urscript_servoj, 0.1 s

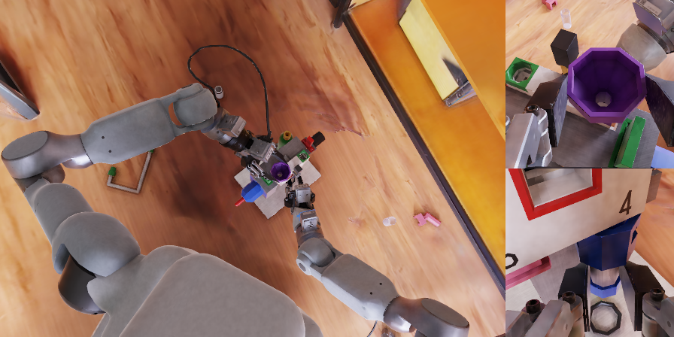R joints -28 55 -74 86 53 16 32, 415 17 119, 69 53 -49, 60 -80 0, 21. L joints 40 -35 12 -107 -23 20 57, 356 44 339, -1 -78 -63, -100 1 1, 50. Camera 122 3 1427, 19 10 -98, 46 -89 0
servoj([-0.4869, 0.9605, -1.2839, 1.4959, 0.9328, 0.2825, 0.5544]) # right
rq_move(201) # right
servoj([0.6974, -0.6078, 0.2039, -1.8713, -0.3996, 0.3434, 1.0026]) # left
rq_move(130) # left

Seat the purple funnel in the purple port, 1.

servoj([-0.4834, 0.9539, -1.2830, 1.5102, 0.9321, 0.2773, 0.5588]) # right
rq_move(255) # right
rq_move(237) # left
